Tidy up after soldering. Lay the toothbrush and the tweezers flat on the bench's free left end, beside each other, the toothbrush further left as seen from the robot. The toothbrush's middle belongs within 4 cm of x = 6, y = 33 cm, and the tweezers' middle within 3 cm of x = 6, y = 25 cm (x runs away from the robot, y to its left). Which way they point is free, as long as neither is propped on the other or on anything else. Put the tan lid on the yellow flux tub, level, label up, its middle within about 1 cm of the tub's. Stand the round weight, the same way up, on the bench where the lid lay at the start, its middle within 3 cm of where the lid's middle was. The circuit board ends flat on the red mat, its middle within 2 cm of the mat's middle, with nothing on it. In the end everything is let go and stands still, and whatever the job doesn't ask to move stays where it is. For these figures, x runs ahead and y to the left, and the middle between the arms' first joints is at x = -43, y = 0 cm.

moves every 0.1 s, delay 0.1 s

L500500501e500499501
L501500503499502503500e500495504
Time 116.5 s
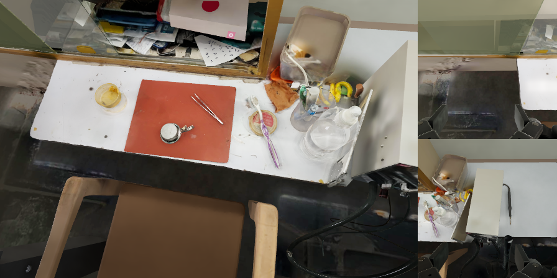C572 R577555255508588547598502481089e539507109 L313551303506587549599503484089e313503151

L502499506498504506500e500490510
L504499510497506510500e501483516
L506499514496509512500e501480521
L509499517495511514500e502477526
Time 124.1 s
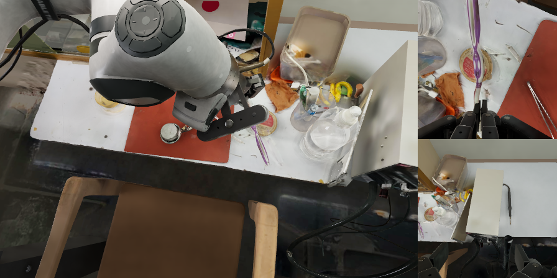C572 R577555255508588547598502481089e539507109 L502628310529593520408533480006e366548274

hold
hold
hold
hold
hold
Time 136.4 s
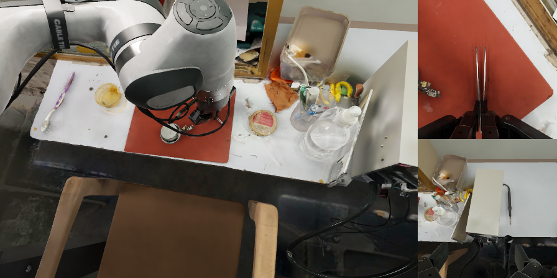C572 R577555255508588547598502481089e539507109 L483646309495600505573500568000e382545255

hold
hold
hold
hold
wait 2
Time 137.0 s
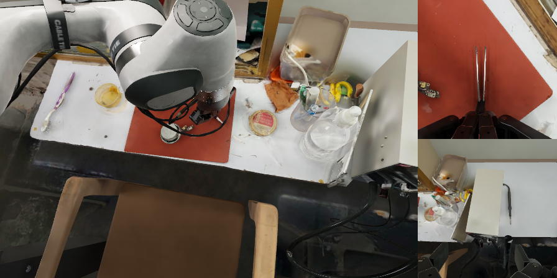C572 R577555255508588547598502481089e539507109 L483646309495600505573500568000e382545255

hold
L500492500
L500484499
L495473500
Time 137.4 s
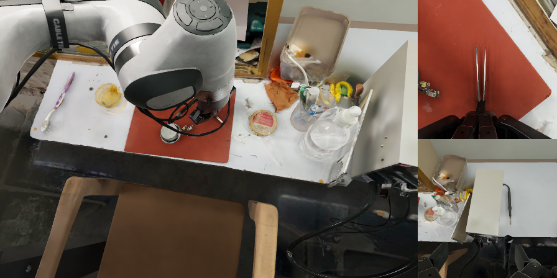C572 R577555255508588547598502481089e539507109 L483643310496600506573499568000e381541255

L489469499
L484472501
L483477500
L491490499
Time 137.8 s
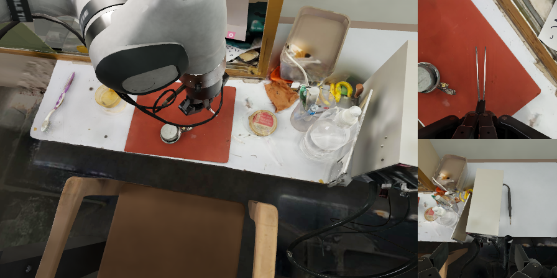C572 R577555255508588547598502481089e539507109 L478632310495600506573500568000e378533255

L498499498
L502503498
L502502499
hold
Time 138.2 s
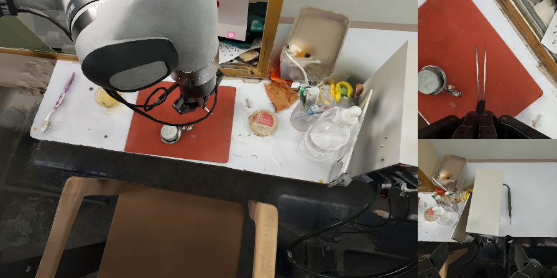C572 R577555255508588547598502481089e539507109 L477631310495600506573500568000e377529255

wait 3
L499500502499501500499e500501501
L492500506499503500499e495496504
L482500513499507500499e488488508
L472499518499510499499e480479512
